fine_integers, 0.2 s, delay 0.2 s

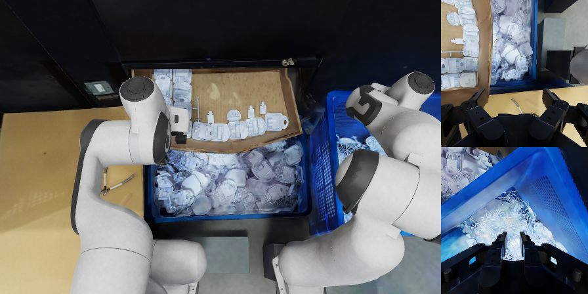R 475 -485 605, 12 -7 -99, 79 -59 13, 20. L 327 220 756, -1 -1 -100, -100 -1 1, 85. Camera 3 51 1622, 35 1 -94, 0 -100 -1
47498,-48537,60549,27057,13588,1155,2017,32715,21964,75567,22199,-22051,23,8489

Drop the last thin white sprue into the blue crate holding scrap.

47191,-41074,61117,26206,15481,1382,2012,32717,21961,75568,22198,-22052,23,8493
